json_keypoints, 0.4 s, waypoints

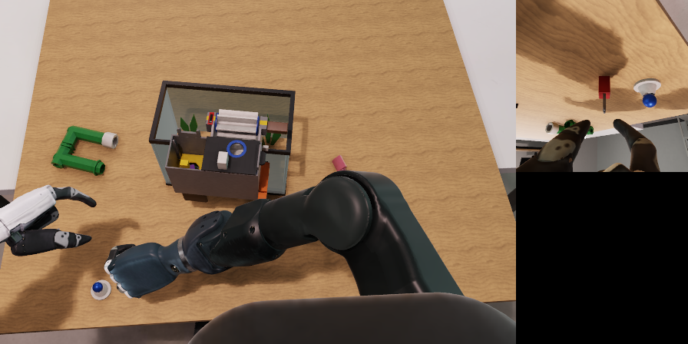R 350 244 73, 50 47 -72, -69 73 0, 22, tips 11 95 173, 12 138 182, -3 97 122, -22 100 124, -41 101 123. L 370 264 236, 1 -67 -75, 100 -2 4, 44, tips -10 91 176, -11 150 186, 4 98 123, 23 100 124, 41 103 123. Camera 109 34 886, 45 -2 -89, -5 -100 0
{"right": {"points": [289.5, 187.7, 160.3, 364.3, 228.9, 73.4, 335.5, 259.5, 73.3], "thumb": [11.1, 95.0, 173.5], "index": [11.6, 137.6, 181.7], "middle": [-3.1, 97.0, 122.2], "ring": [-22.5, 99.6, 124.1], "little": [-41.1, 101.2, 123.5]}, "left": {"points": [368.9, 344.5, 325.8, 402.2, 263.7, 237.5, 338.0, 265.3, 235.1], "thumb": [-9.8, 90.9, 176.0], "index": [-10.5, 149.9, 186.4], "middle": [3.7, 98.0, 122.8], "ring": [23.0, 100.4, 123.9], "little": [41.5, 102.7, 123.2]}}

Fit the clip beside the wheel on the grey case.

{"right": {"points": [301.2, 199.3, 127.7, 375.0, 241.6, 40.8, 347.4, 270.5, 40.6], "thumb": [11.1, 94.9, 173.5], "little": [-41.1, 101.2, 123.4]}, "left": {"points": [368.7, 344.6, 325.7, 404.5, 263.7, 237.6, 335.7, 265.3, 235.1], "thumb": [-9.8, 91.2, 176.0], "index": [-10.5, 149.5, 186.4], "little": [41.4, 102.8, 123.0]}}
